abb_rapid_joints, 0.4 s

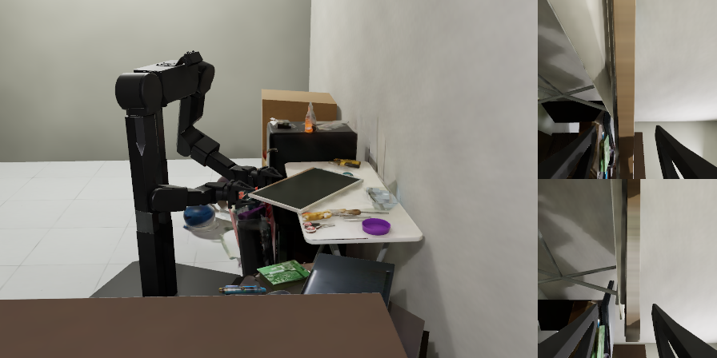R joints -4 4 75 -76 85 -16 65, 281 92 124, 99 15 0, 0 1 100, 52. L joints -20 -19 -8 87 107 -25 -8, 340 246 130, 97 -24 0, 0 0 100, 56. Camera 1000 -1660 884, -33 88 -34, 94 35 0
T_ROB_R: MoveAbsJ [-3.8,4.4,74.6,-76.3,85.1,-16.0,65.0], vmax, fine, tool0;
T_ROB_R: g_MoveTo 52.2;
T_ROB_L: MoveAbsJ [-19.6,-19.4,-7.8,86.8,107.3,-25.2,-7.6], vmax, fine, tool0;
T_ROB_L: g_MoveTo 55.5;

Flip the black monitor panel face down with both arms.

T_ROB_R: MoveAbsJ [-5.6,3.8,73.6,-74.9,83.9,-16.7,63.7], vmax, fine, tool0;
T_ROB_R: g_MoveTo 51.4;
T_ROB_L: MoveAbsJ [-17.7,-19.0,-8.1,86.1,106.9,-24.1,-7.5], vmax, fine, tool0;
T_ROB_L: g_MoveTo 49.8;
